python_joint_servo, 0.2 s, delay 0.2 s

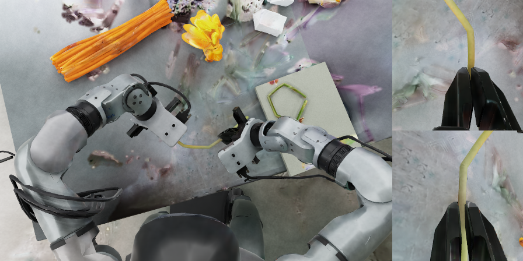R joints -84 -62 98 -3 11 -15 26, 248 -49 59, 4 61 -79, 72 53 45, 3. L joints -106 50 -122 16 -45 -19 -58, 250 69 73, -31 -37 -88, -78 62 1, 3. Camera 151 1 871, 13 1 -99, 4 -100 -1
right.servo_j([-1.460, -1.084, 1.719, -0.054, 0.197, -0.267, 0.451])
right.gripper.move(0.003)
left.servo_j([-1.843, 0.870, -2.121, 0.281, -0.778, -0.330, -1.016])
left.gripper.move(0.003)

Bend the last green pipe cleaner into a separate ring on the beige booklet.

right.servo_j([-1.449, -0.879, 1.628, 0.412, 0.097, -0.810, 0.642])
right.gripper.move(0.000)
left.servo_j([-1.744, 0.731, -1.986, 0.538, -0.672, -0.595, -1.242])
left.gripper.move(0.000)
